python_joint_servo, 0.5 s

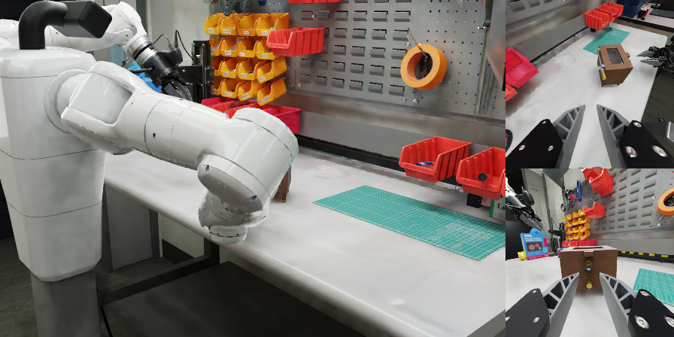R joints -37 -7 -9 -129 53 -33 -20, 422 -97 108, 81 59 1, 59 -80 -3, 33. L joints 136 19 -147 -90 -61 38 -61, 488 237 222, 34 -58 -74, -86 -51 0, 18. Camera -434 -978 471, 67 69 -28, 72 -70 0
right.servo_j([-0.651, -0.123, -0.164, -2.247, 0.930, -0.575, -0.355])
right.gripper.move(0.033)
left.servo_j([2.366, 0.325, -2.560, -1.567, -1.071, 0.663, -1.073])
left.gripper.move(0.018)

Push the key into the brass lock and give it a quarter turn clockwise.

right.servo_j([-0.657, -0.112, -0.170, -2.254, 0.924, -0.576, -0.352])
